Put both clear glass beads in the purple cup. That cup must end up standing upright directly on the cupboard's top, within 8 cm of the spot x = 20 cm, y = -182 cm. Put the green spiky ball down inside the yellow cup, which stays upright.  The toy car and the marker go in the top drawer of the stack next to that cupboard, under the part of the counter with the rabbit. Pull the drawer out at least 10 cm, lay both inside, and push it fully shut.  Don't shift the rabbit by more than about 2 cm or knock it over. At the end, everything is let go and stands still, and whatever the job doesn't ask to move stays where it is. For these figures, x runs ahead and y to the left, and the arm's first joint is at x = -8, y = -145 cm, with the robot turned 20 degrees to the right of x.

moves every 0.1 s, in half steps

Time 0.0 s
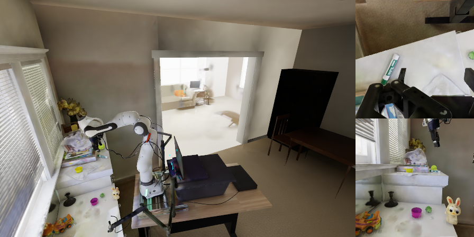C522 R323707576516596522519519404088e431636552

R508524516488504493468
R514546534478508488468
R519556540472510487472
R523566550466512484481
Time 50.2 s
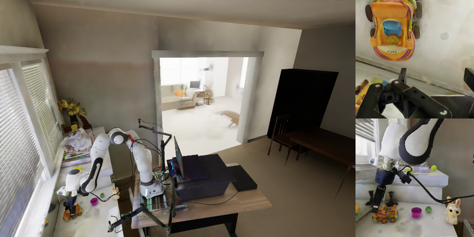C522 R297783469477595478576503435088e383652537

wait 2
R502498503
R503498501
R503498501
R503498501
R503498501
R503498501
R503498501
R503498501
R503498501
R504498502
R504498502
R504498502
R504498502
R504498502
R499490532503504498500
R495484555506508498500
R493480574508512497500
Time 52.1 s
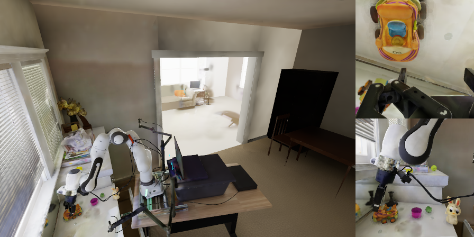C522 R295783472476595479575504434088e383651537

R497480576509512496500
R502490570507510496500
R505498559505508492500
R506506551502508492500
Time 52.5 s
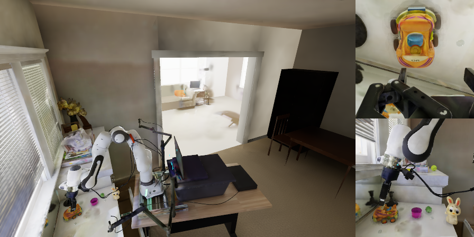C522 R293781481476595482571505430088e385650540

R507510543502506492500
R507508533502504492500
R508508528500502493500
R508506523500502493500
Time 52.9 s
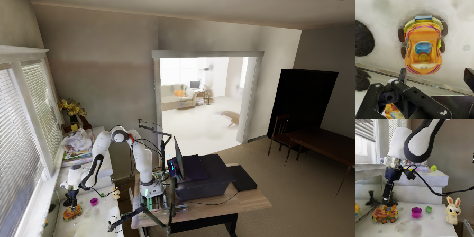C522 R292782485476596483569504428088e385650541

R508506523500502493500
R508506523500500493500
R509506518500500493500
R509504513501498494500
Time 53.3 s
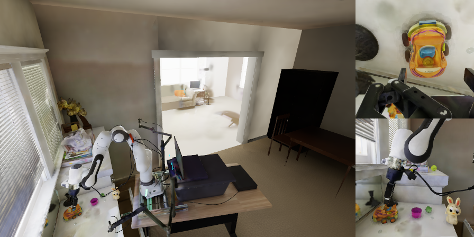C522 R292783488477596483567503426088e385650542

R510502508501498494500
R509502503501496494500
R509502503501496494500
R509502503501496494500
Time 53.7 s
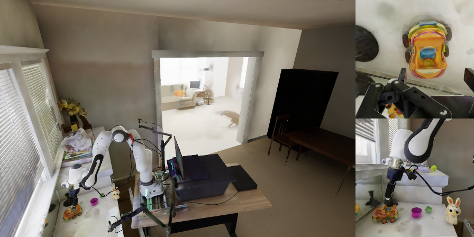C522 R292783488477596483568503427088e385650542

R509500503
R504498502
hold
hold
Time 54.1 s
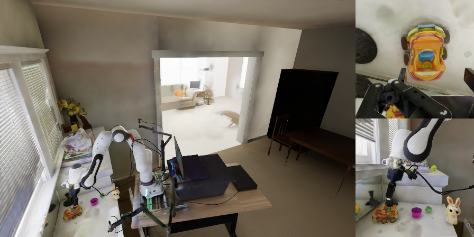C522 R293783488479596483569502427088e385649542

hold
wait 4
R497520499
R497538499497500499500
R496550500
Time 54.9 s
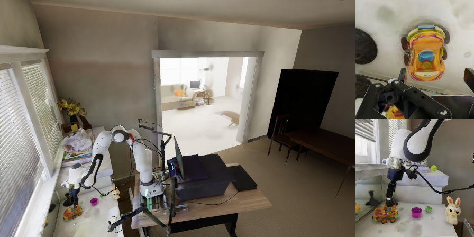C522 R294784489480597483569502427088e385650542

R494560502
R489562502497498502500
R485558503495496503500
R481548500496496505500
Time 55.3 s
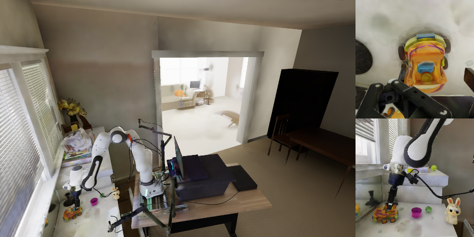C522 R295790490482597482569499428088e381652542

R481542500496496505500
R478536500497498507500
R477534498497498507500
R477534498499498506500
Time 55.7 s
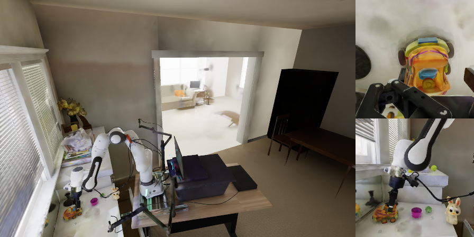C522 R295793490483597481569498428088e379654543

R479530497499498506500
R479530497499496506500
R481530496499496506500
R481528496499498506500
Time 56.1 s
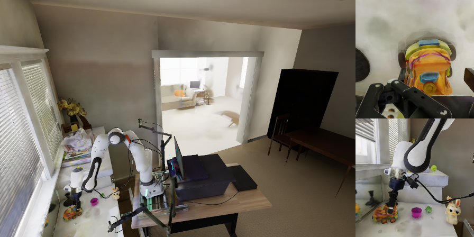C522 R295796490483597481569498428088e377655543

R481524496500498507500
R481520496500498507500
R481518496500498507500
R482516495499498506500
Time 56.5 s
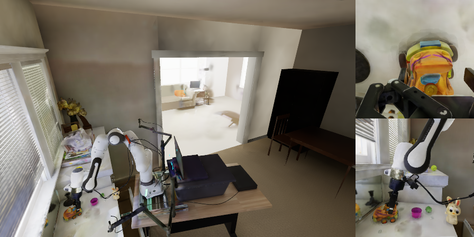C522 R294796490483597481570498428088e376656543

R482516495499498506500
R487516494
R490514495
R495508496
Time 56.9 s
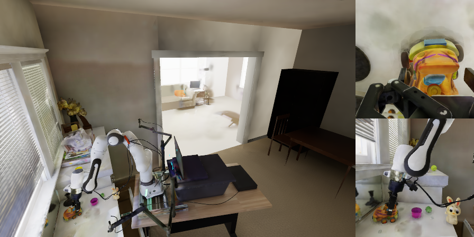C522 R292799490481596480571499429088e375657543

R498500497
R499496498
R500494500
R503494501
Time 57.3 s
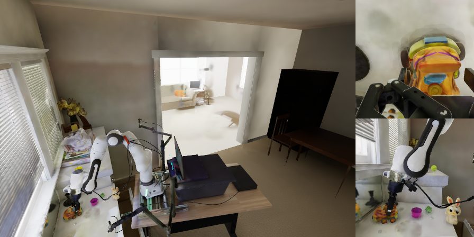C522 R292799489481596480570499429088e374658543

R504496502
R505496504
R505496504
R505496504
R505496504
R505496504
R505496504
R505496504
R505498504
R507498503
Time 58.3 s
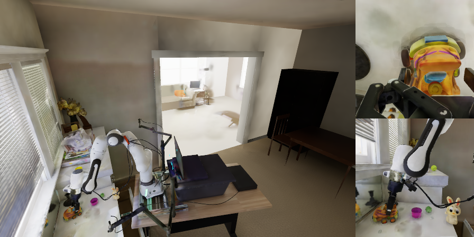C522 R292798489481596480570499429088e374658543

R507500503
R507500503
R504500502
hold
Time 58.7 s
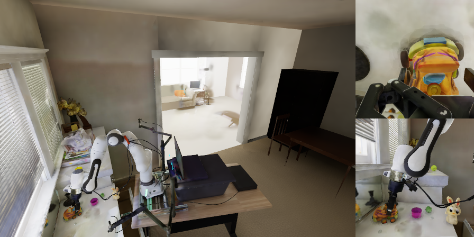C522 R292798490481596480570499429088e375657543

R501500502500500500484
R500500500500500500484
R500500500500500500482
R500498500500500500492
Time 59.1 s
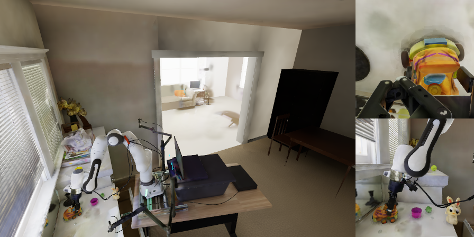C522 R292798490481596480570499429070e375657543

R500500500500500500460
R500500500500500500460
R499500498500500500460
R499500498500500500460
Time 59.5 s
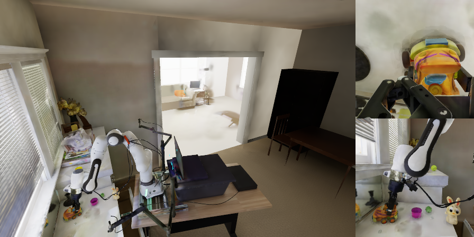C522 R292798490481596480570499429068e375657543

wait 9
R501478494501502502490
R503458491504504502490
R506436487504504502490
R509422487505504504490
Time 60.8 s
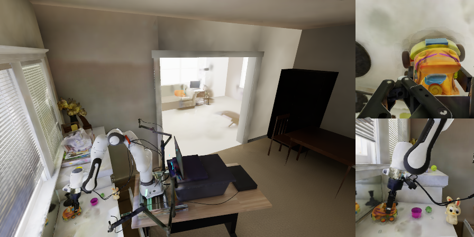C522 R292794489480596482569500428068e378655542

R525400510503510501490
R545384533501518494490
R567378564501524490490
R585378588500528488490
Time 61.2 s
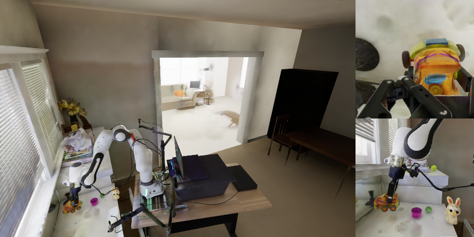C522 R297779492482597484562499421068e390647543

R587398591501524490490
R587420587499520491490
R582436576498518494490
R564456554498512497490
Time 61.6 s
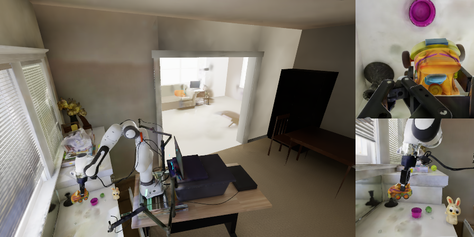C522 R308768504486598487551496414068e409639543

R560460552498512497490
R560460552497512495490
R563458557497512495490
R566454562498514494490
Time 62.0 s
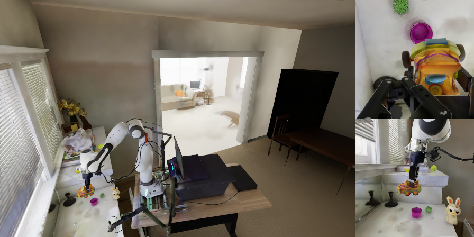C522 R317764512490599488544494410068e421637542

R568452565498516494490
R572452563498516494490
R555460548498512497490
R555464545497514495490
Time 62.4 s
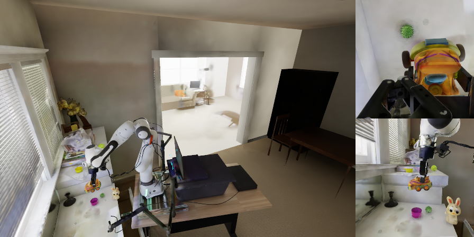C522 R327758521494599491536494407068e434637541

R558466546497516495490
R564466551497520492490
R552468543497516495490
R554470544498516494490
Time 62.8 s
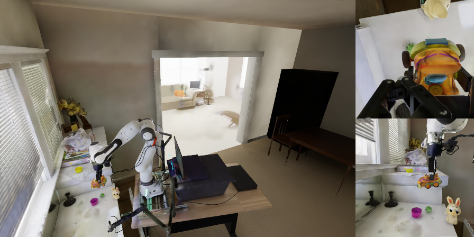C522 R337755528500600492528493404068e444638540

R558472546497518492490
R564474551501520490490
R550476544500516493490
R552482547502516492490
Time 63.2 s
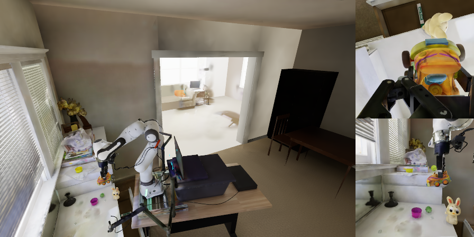C522 R346753535506600493519492402068e452640538

R555488552503516491490
R563492561504516488490
R549494550502512492490
R547502551502512492490
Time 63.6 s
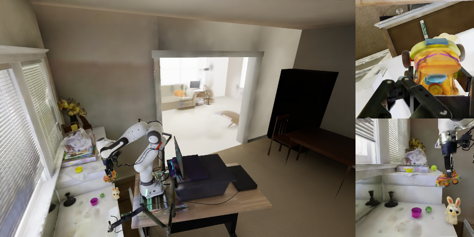C522 R356753542513599495510493401068e458642536

R549512554503512491490
R553520561506514487490
R541518549503510491490
R534526552503510491490
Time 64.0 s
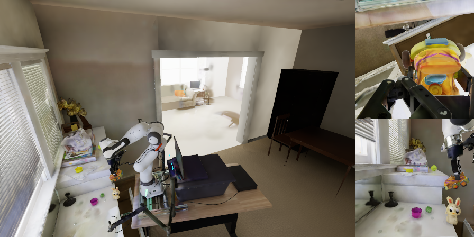C522 R364756550520598497504496400068e459643535

R530532554503508491490
R534542564504510488490
R519534547502506492490
R511542550500506493490
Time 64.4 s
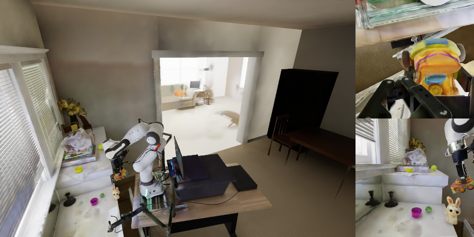C522 R371761558526597499499499400068e458643533

R503550556501504494490
R500562567504506495490
R495556555502504496490
R493562555501504497490
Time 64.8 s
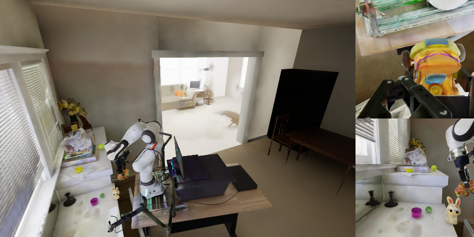C522 R376768566531595501496503400068e450640534

R487566558502502499490
R487574565504502500490
R487564554
R487572549
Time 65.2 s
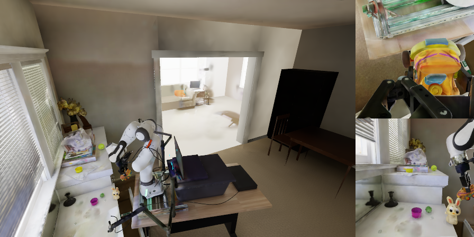C522 R377775574533594504495506400068e441638537

R484580546
R485590550500500504490
R487578539
R485588524495496508490
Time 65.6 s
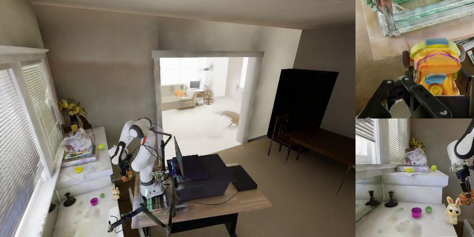C522 R378786581533594506495508400068e428636545

R480594513493494512490
R479606509494492516490
R483588504494494513490
R483586480488492515490
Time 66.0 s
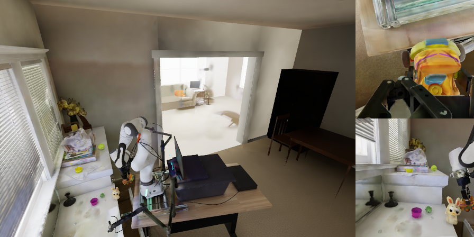C522 R377798582529596507498507400068e416637553

R478580462484490520490
R475576454482490521490
R478568455482490521490
R483550470486494516490
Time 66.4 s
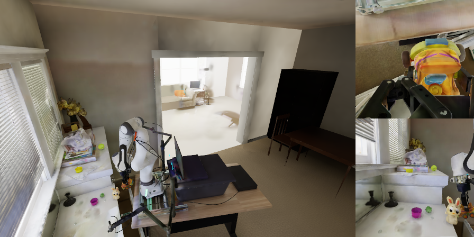C522 R376807576522598502504501400068e408640561

R483540473488496515490
R481530474488496515490
R480526473488496515490
R483522473490496514490
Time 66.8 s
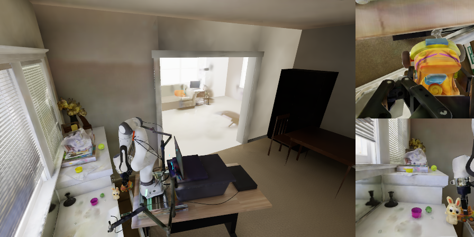C522 R375811572518598498505497400068e403642565

R485520476489496512490
R484520479490496511490
R485518481490496511490
R485518481490494511490
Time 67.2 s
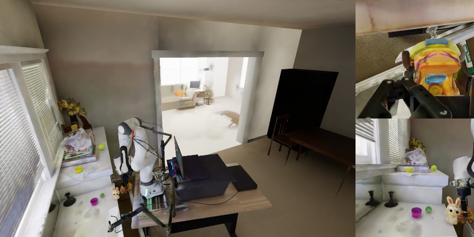C522 R375812570516599496506495400068e401643567

R485516484490494511490
R486512490492496510490
R487510494494496509490
R488508496495496508490
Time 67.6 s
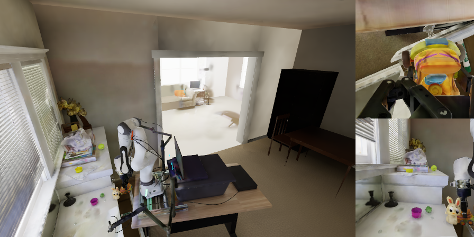C522 R375814568515599494507493400068e400644568

R487506499495496508490
R487506499495496508490
R491506501497498507490
R496504500
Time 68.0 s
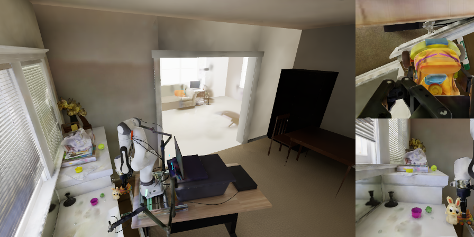C522 R373814567512599493508492401068e399645569

hold
hold
hold
hold
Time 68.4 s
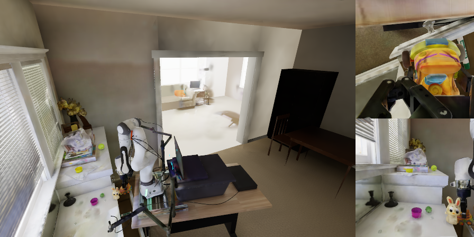C522 R373815567511599492508491401068e398645570

hold
R496510479494496506490
R492522458486492511490
R488538444478490514490
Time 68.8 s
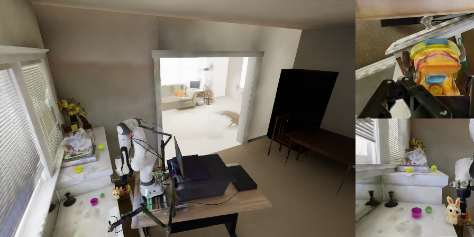C522 R372815564507599490511489401068e396647571

R487550439475490514490
R486562449476492511490
R481568460478492510490
R480576473482492509490
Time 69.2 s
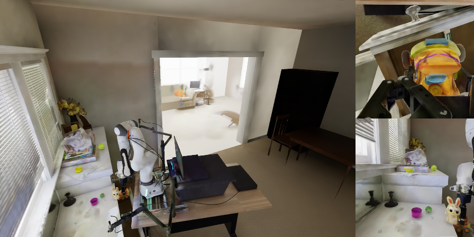C522 R371822557502598480517480404067e387655579

R480582480485492507490
R486590478489490505490
R488596474491488504490
R490576478494492502490
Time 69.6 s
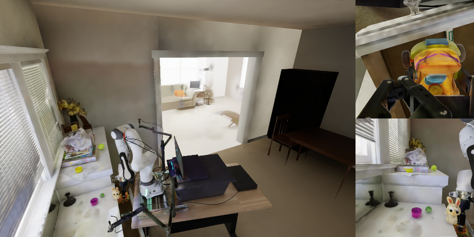C522 R370830554499597475522476405067e377666585

R493572478497494499490
R495564482500494500490
R495560484
R497548488
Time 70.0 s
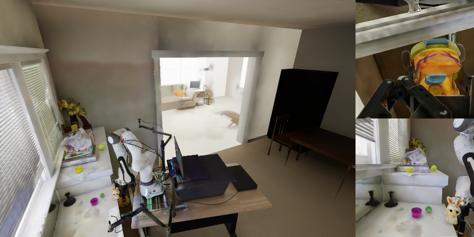C522 R370839551500596474526474407067e368677584

R496544491503498498490e458548475
R496538493e463540476
R495534496
R495532492503502498490
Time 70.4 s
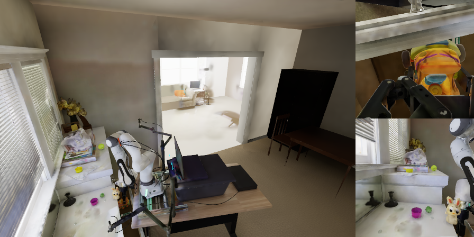C522 R370844550501597475529475407067e363682581

R495530492
R495530492503504498490
R495528492
R496522493
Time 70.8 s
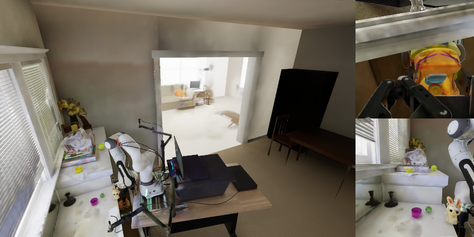C522 R370846549501597475530476408067e361685579

R495518496
R495512496502506499490
R494510499502506499490
R494508499502506499490
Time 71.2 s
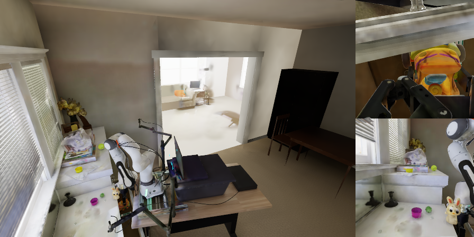C522 R370847549501597476530476408067e360686578

R494508499502506499490
R495508496
R497506495
R498504494
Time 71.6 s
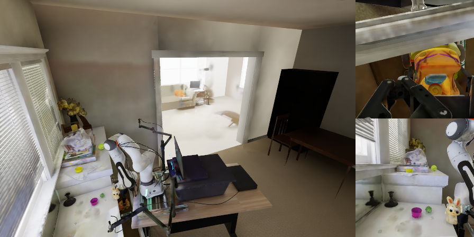C522 R370848549501597477528477407067e359687578

R498500494
R498498497
R498498497
R498498497
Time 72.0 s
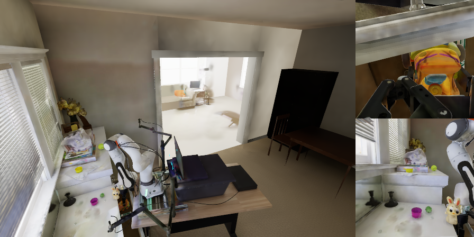C522 R370849549501597477527477407067e359688577

hold
hold
hold
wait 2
R501498502500500500514
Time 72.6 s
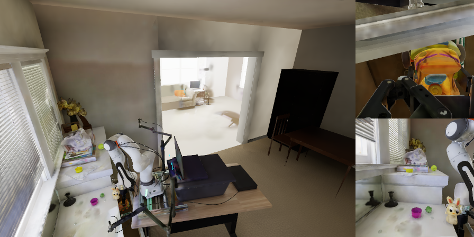C522 R370849548501597476528477407067e359688577

R501498502500500500514
R501498502500500500514
R501498502500500500507
hold
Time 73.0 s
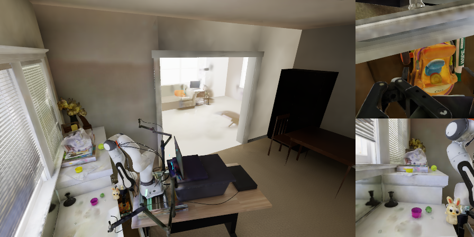C522 R370849549501597476527477407081e359687577

hold
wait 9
R499480506497500499500
R499460513496502500500
R499442520496504500500
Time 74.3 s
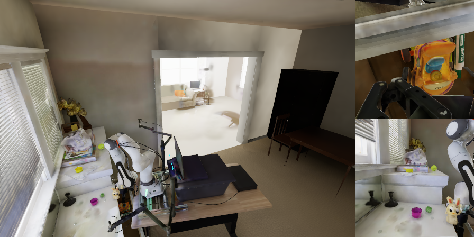C522 R368847549499597476526477406081e361685579

R502432525494504499500
R506416539498502497460
R508404552500502493460
R517394577507502488460
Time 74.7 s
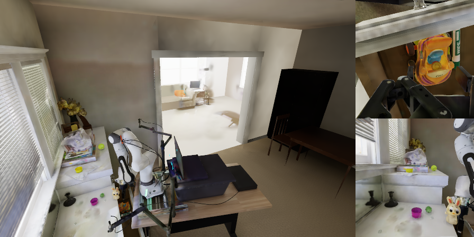C522 R368837554499596473524474406063e372674586

R525388598514502484460
R535402606519500481462
R541418604523498476471
R544436593521494474481
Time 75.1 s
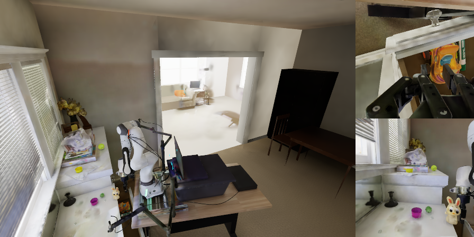C522 R371826567506598479522478405030e391658589

R544452586518490469490
R545464588516486466500
R535476577513488468500
R537508557505490471500
